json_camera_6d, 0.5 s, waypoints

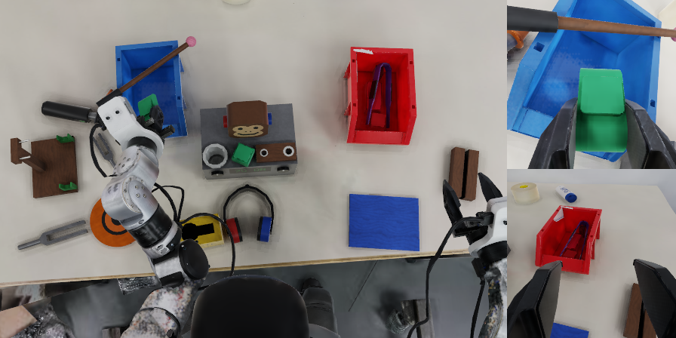R 324 24 760, -18 -85 50, 98 -17 6, 52. L -188 -101 888, -4 -62 78, 85 -43 -30, 30. Camera 922, 0 -26 -97
{"right": {"position": [0.324, 0.024, 0.760], "rotation": [-0.031, -0.503, -0.864, 0.983, -0.171, 0.064], "gripper": 0.052}, "left": {"position": [-0.188, -0.101, 0.888], "rotation": [-0.525, -0.655, -0.544, 0.850, -0.432, -0.300], "gripper": 0.030}}

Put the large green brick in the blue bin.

{"right": {"position": [0.324, 0.024, 0.760], "rotation": [-0.031, -0.503, -0.864, 0.983, -0.170, 0.064], "gripper": 0.052}, "left": {"position": [-0.189, -0.135, 0.943], "rotation": [-0.571, -0.660, -0.488, 0.818, -0.502, -0.279], "gripper": 0.017}}
